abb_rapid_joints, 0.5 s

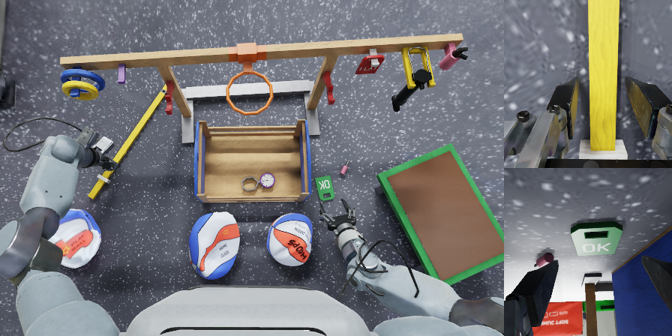R joints -64 35 -40 88 -126 -21 -29, 316 -274 49, 75 14 -64, -18 98 0, 74. L joints 31 -48 17 -34 -15 27 43, 465 503 16, 15 -8 -99, -50 -87 0, 40. Camera 155 -8 1213, 24 1 -97, 0 -100 -1
T_ROB_R: MoveAbsJ [-64.2,35.1,-40.1,87.9,-125.9,-20.9,-29.2], vmax, fine, tool0;
T_ROB_R: g_MoveTo 74.0;
T_ROB_L: MoveAbsJ [31.0,-47.5,17.4,-34.0,-14.6,26.8,43.0], vmax, fine, tool0;
T_ROB_L: g_MoveTo 40.1;

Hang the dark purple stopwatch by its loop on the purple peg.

T_ROB_R: g_MoveTo 74.3;
T_ROB_L: MoveAbsJ [34.5,-40.9,15.5,-46.5,-16.9,33.1,43.0], vmax, fine, tool0;
T_ROB_L: g_MoveTo 41.3;
